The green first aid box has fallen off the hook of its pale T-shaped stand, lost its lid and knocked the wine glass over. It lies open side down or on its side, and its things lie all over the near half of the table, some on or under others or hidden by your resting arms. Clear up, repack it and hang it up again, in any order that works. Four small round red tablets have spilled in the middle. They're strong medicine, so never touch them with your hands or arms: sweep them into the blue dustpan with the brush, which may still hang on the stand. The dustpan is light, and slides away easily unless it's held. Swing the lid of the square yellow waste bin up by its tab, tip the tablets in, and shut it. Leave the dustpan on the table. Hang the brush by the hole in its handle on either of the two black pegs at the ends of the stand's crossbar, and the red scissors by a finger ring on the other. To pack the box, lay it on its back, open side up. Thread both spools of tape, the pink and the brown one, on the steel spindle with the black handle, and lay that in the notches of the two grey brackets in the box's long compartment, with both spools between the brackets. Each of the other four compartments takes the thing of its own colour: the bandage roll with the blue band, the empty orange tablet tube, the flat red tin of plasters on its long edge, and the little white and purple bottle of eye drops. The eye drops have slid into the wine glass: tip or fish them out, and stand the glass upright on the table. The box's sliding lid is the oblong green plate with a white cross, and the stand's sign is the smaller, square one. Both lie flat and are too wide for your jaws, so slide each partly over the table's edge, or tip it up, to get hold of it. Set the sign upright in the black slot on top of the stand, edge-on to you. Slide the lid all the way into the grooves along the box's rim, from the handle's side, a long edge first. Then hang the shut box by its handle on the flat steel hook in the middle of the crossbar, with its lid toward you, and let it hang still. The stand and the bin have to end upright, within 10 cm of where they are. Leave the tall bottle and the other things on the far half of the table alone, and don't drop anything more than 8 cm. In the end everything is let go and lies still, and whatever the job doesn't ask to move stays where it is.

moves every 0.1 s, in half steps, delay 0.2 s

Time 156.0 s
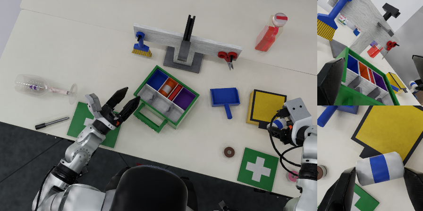C575 R576711293471587541592513537051e572665237 L478703315561493579552429453081e428702239

R367470574535462515490 L477516508492476508500
R366470571535464515490 L490506503497488505500
R364472565535468515490
R364472563537470515490 L503502497
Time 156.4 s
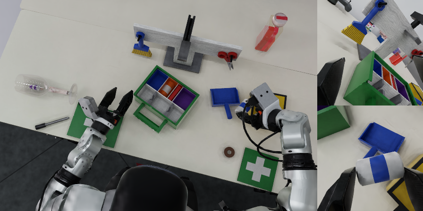C575 R554709306454576546580513559051e570669243 L473706318547501588563430467081e429703237

R363470561539474514490e470546542 L503502497
R364470557541476513490e462548544 L503500497
R369472557542482509490 L503500497
R373472558543486505490
